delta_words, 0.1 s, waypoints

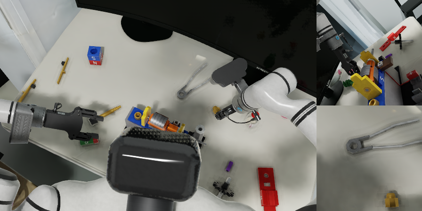R 201 928 411, -14 96 24, 86 0 51, 31. L -172 860 338, 92 39 -3, -30 65 -70, 47. Camera 981, 0 91 42, 100 0 0

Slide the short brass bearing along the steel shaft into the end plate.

R left 6 down 16 away 10 tipaway 0 close 1 L near 1 tipaway 0 close 1
